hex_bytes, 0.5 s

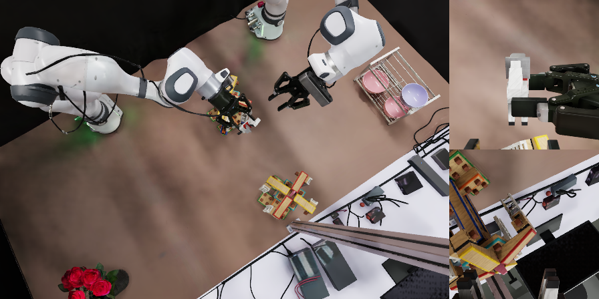R 78 917 311, 69 51 -51, 72 -50 48, 60. L 174 832 358, -69 67 -28, -70 -50 52, 48. Camera 1329, 0 97 23, 100 0 0

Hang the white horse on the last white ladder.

802806803800800800C33800800800800800800732
